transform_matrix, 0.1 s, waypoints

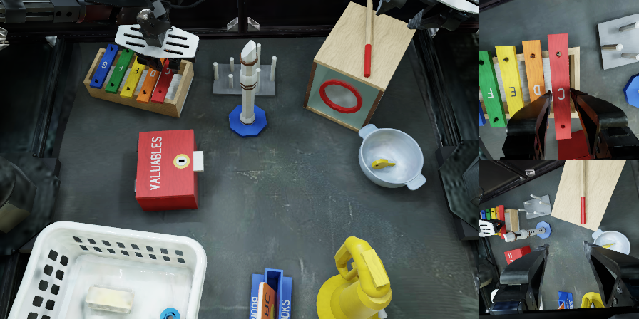R 148 -211 332, 43 24 -87, -19 -92 -35, 45. L 262 160 87, 24 -5 -97, -24 -97 -1, 24. Camera -296 21 770, 45 -1 -89, -2 -100 -1
right matrix: 0.883 -0.187 0.430 0.148 -0.313 -0.918 0.244 -0.211 0.349 -0.350 -0.869 0.332; gripper: 0.045
left matrix: 0.939 -0.244 0.243 0.262 -0.238 -0.970 -0.053 0.160 0.248 -0.008 -0.969 0.087; gripper: 0.024

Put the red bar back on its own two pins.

right matrix: 0.883 -0.183 0.432 0.148 -0.308 -0.920 0.241 -0.211 0.353 -0.346 -0.869 0.331
left matrix: 0.939 -0.250 0.237 0.263 -0.245 -0.968 -0.052 0.161 0.242 -0.009 -0.970 0.083; gripper: 0.000
